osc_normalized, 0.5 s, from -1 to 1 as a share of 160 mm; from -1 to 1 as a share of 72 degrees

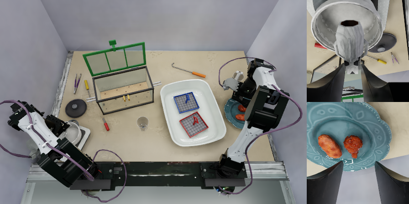R 335 -463 72, 0 0 -100, 92 -40 0, 57. L 179 418 142, 15 -6 -99, 50 87 2, 28. Camera -150 22 976, 47 0 -88, -1 -100 0

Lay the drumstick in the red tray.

[0.000, 0.001, -0.003, 0.000, 0.000, 0.000, -0.32, 0.010, 0.005, 0.007, -0.003, -0.003, -0.002, 1.00]
